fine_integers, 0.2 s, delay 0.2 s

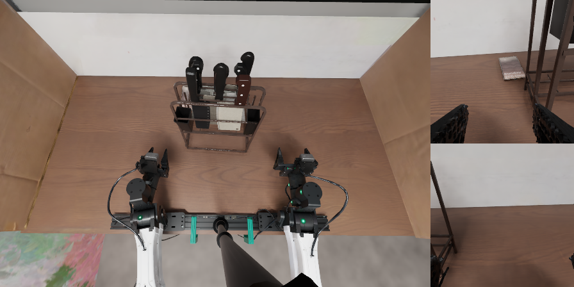R 245 -262 205, 100 -3 -7, -3 -100 3, 92. L 250 245 183, 99 -13 -11, -13 -99 -3, 52. Camera -8 39 895, 38 -1 -93, 0 -100 1
24548,-26197,20528,22704,-20,21132,9180,25025,24468,18261,22840,-1747,20493,5178

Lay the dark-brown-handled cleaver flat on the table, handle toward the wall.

24490,-24298,28983,21824,-214,22200,9180,25829,22797,17743,21554,-4876,18743,5018
